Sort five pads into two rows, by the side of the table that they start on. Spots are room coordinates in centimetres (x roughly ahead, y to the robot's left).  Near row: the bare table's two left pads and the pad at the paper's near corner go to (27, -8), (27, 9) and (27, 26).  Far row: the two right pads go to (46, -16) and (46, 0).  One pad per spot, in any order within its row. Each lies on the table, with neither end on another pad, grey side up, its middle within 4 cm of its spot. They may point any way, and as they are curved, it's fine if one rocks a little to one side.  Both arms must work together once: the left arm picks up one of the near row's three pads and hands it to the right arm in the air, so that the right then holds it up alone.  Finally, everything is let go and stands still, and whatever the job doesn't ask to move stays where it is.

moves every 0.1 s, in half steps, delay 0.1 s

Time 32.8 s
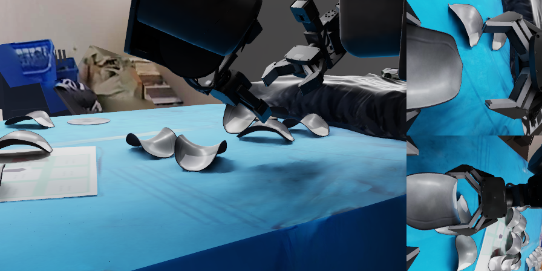C510 R538524496431561460444491582107e661476516 L528535490556563553557516420098e500489376

hold
R494508497
R489514493
R478524483
R472528481502500500500
R478522483
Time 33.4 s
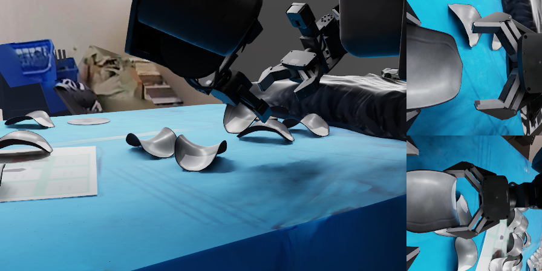C510 R535529493432561460444490582107e658479515 L528535490556563553557516420098e500489376

R481518488
R483518492
R483516490
R487512492
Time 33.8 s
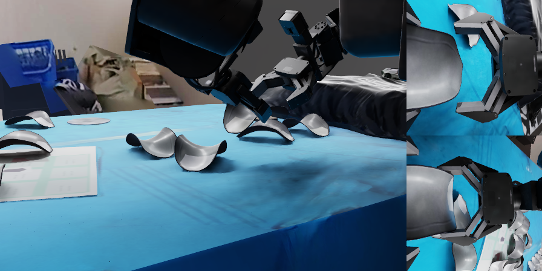C510 R531532491432561460443490582107e654482514 L528535490556563553557516420098e500489376

R491510495
R492508497
R492506497
R492506497
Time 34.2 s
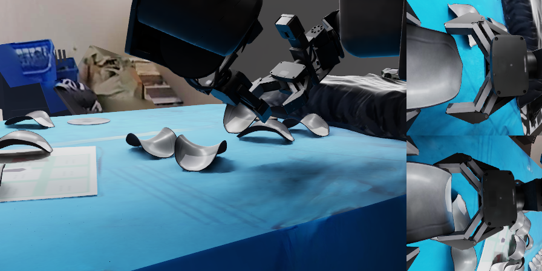C510 R529533490432561460443490582107e652484513 L528535490556563553557516420098e500489376

R492508497
R492506497
R496504498500500500494
R500502500500500500494
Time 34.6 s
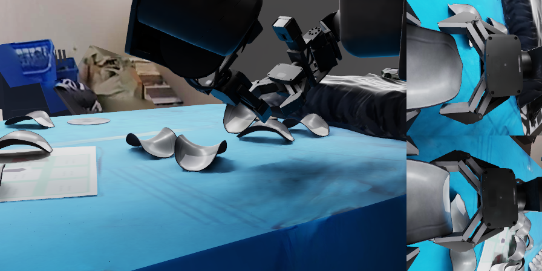C510 R528534489432561460443490582106e651485513 L528535490556563553557516420098e500489376

R500500500500500500487
R500500500500500500487
R500500500500500500487
R500500500500500500487
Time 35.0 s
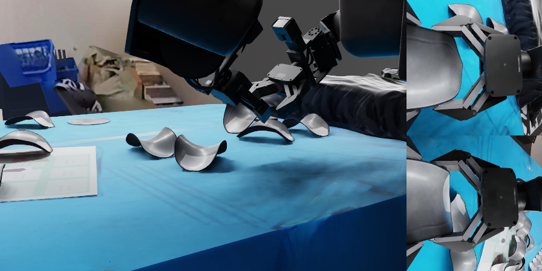C510 R528534489432561460443490582096e651485513 L528535490556563553557516420098e500489376

R500500500500500500494
R500500500500500500494
R500500500500500500494
R500500500500500500504
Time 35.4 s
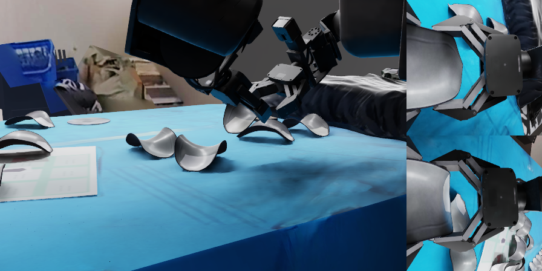C510 R528534489432561460443490582096e651485513 L528535490556563553557516420098e500489376

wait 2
L500500500500500500514
L498500500500500500509
L498500500500500500508
L498500500
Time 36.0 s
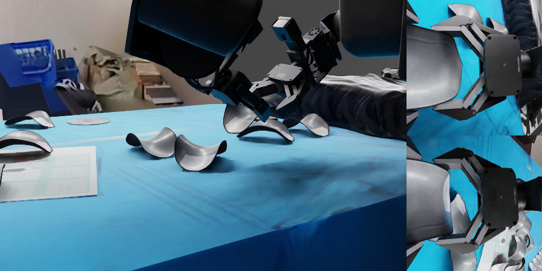C510 R528534489432561460443490582096e651485513 L528535490557563553557516419106e500489376

L495496495
L491492493
R509502505500506502500 L484486484
R519504510500512502500 L480482480
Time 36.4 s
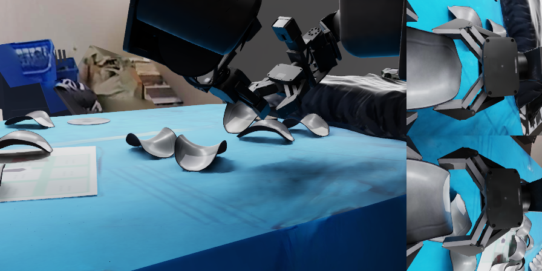C510 R528535490430561462445489583096e653484512 L526533489557563553557517420106e500488374

R542508521500522502500 L475480477
R555508529500530504500 L473480477498498500500
R567512530500536504500 L468484480498492500500
R567510530497536506500 L466488482498488500500
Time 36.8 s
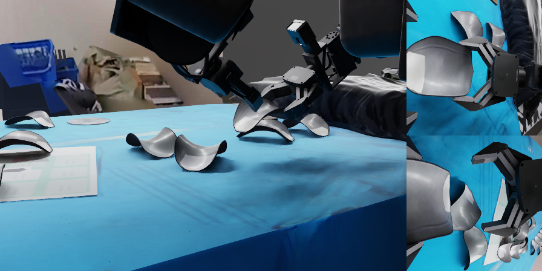C510 R537536496422558477464487592096e663479508 L521528485556563554559516421106e499485370

R569508528498536504500 L466494484498482498500
R571510533500536504500 L463500486498478498500
R567508528500536504500 L465504486496476498500
R569514530498536504500e546460469 L466506484496476498500
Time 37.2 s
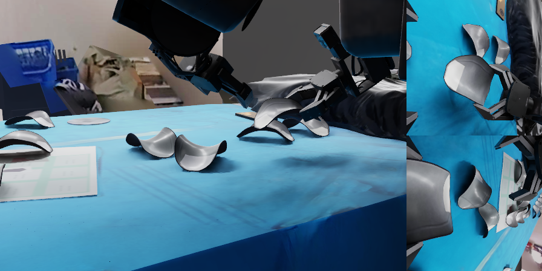C510 R550537504416555499490486599096e675471503 L514528483548563561570515430106e503482366

R569514528498536504500e540464468 L467510486498476498500
R573518531498538502500 L467516486496476498500
R571518531498536504500 L469518486496478496500
R569520530500536504500 L471520487498478496500
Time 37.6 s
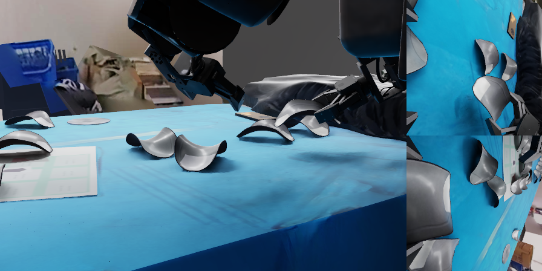C510 R562538510416551519514487598096e681465499 L509529481540563567580513441106e508482362

R569524530500536502500 L471526487496476498500
R565526528498536504500 L473528487496476498500
R563532530498538504500 L475528487496476498500
R561536527498538504500 L477532487496476498500
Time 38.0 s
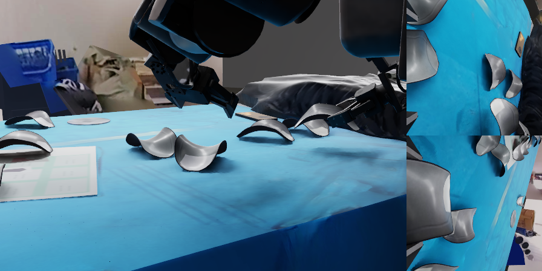C510 R576543518424548543543489590096e684463492 L503534479528562573590510457106e515482361

R551538524500530504500e501522444 L479534487496476498500
R542540519500524502500e494526445 L481536488496478498500
R529538513500516502500 L483534488496478498500
R519534510500508500500 L485534490496478498500
